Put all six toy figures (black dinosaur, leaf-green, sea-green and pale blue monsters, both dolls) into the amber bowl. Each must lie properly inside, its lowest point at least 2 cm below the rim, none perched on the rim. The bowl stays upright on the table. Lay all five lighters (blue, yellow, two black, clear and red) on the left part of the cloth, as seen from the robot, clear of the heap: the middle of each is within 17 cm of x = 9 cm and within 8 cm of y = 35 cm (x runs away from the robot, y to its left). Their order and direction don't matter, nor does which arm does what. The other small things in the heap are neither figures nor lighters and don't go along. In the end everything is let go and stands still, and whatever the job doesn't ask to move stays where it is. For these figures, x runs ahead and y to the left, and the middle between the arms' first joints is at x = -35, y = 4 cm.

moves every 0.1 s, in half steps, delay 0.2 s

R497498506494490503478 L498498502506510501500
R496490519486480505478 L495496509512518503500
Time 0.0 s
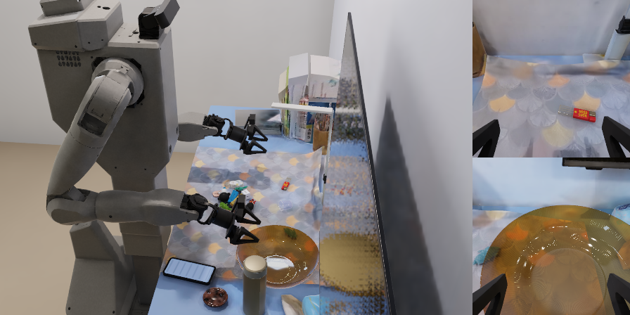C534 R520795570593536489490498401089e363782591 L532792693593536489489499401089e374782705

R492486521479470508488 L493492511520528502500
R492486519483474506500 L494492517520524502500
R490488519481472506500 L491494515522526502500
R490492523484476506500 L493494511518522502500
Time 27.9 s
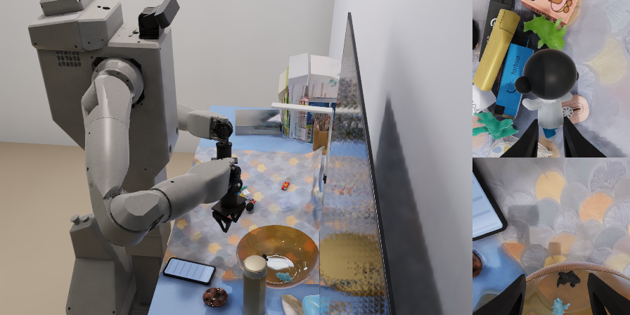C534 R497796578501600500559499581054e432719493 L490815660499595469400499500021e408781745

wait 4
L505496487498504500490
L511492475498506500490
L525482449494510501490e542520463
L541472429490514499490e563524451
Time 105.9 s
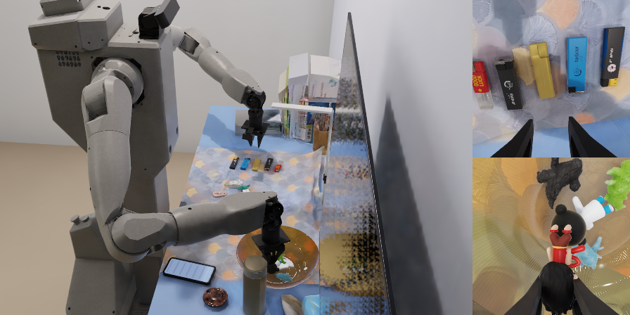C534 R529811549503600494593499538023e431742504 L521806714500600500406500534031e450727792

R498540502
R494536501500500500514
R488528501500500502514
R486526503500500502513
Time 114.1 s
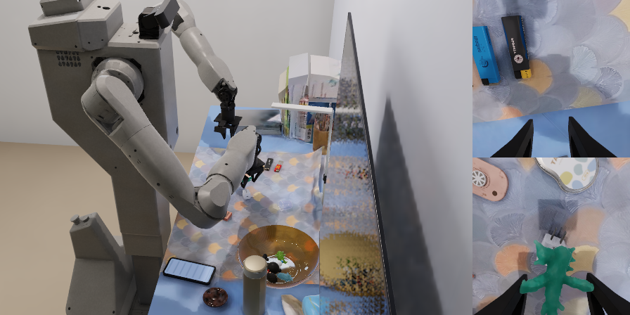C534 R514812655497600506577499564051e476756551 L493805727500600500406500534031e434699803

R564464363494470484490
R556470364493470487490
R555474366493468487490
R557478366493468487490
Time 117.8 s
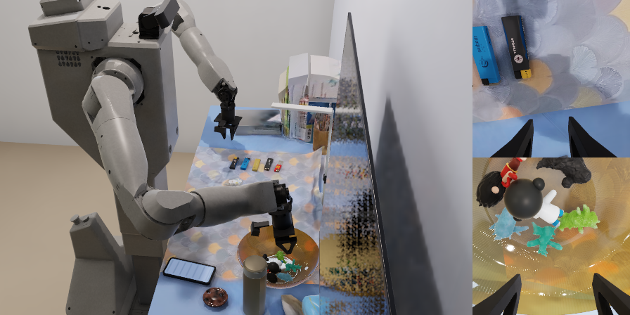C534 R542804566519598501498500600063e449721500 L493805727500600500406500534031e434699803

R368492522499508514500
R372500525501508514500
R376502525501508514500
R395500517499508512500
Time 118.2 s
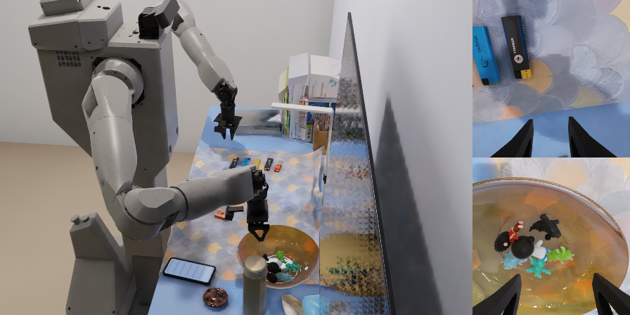C534 R518798572511599500504500600063e440716495 L493805727500600500406500534031e434699803

R409500515499506510500
R427500514499504508500
R439500510501504506500
R458500506
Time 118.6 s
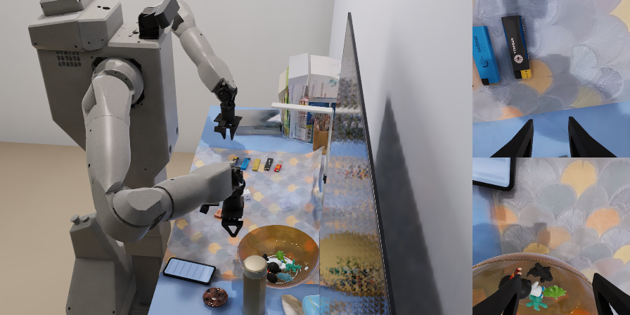C534 R500798576504600500508500600063e434715492 L493805727500600500406500534031e434699803

R470500503500502504500
R484502500e488508499
R494500499e492508501
R494504499
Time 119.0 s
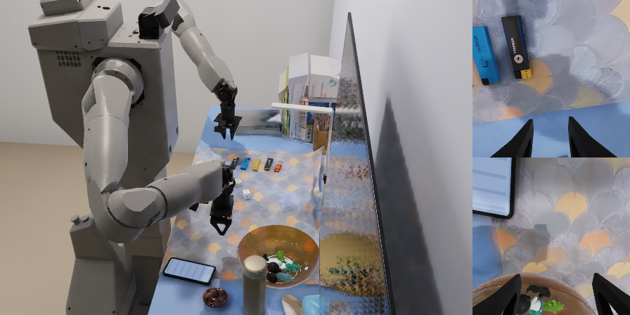C534 R490798578501600500510500599063e430715491 L493805727500600500406500534031e434699803

R496502496
hold
R502498496
hold
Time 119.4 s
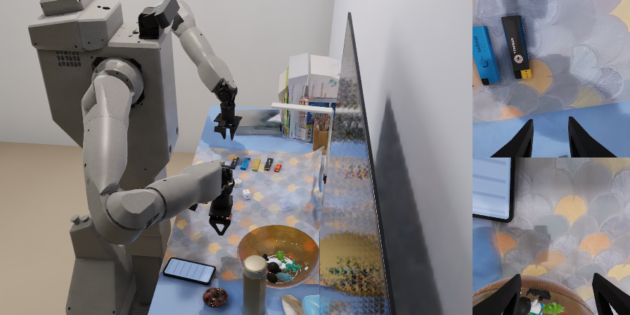C534 R490798578500600501511499599063e429716492 L493805727500600500406500534031e434699803

hold
hold
hold
hold
hold
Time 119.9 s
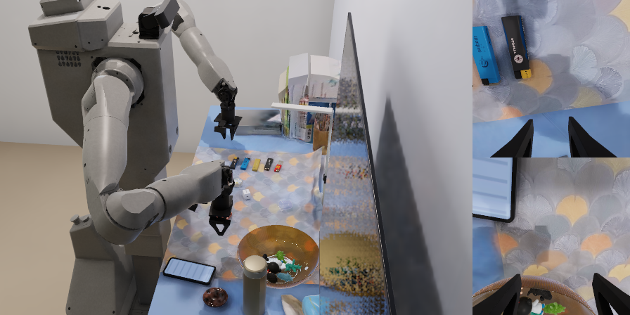C534 R490798578500600500511500599063e429716492 L493805727500600500406500534031e434699803

hold
hold
hold
hold
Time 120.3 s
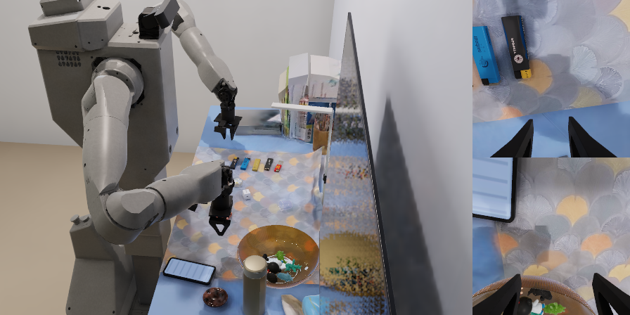C534 R490798578500600500511500599063e429716491 L493805727500600500406500534031e434699803

hold
hold
hold
hold
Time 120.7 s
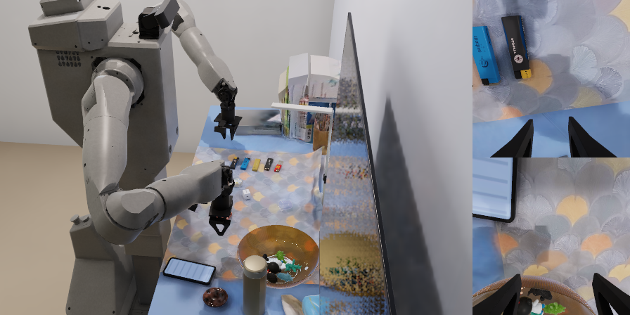C534 R490798578500600500511500599063e429716491 L493805727500600500406500534031e434699803

done
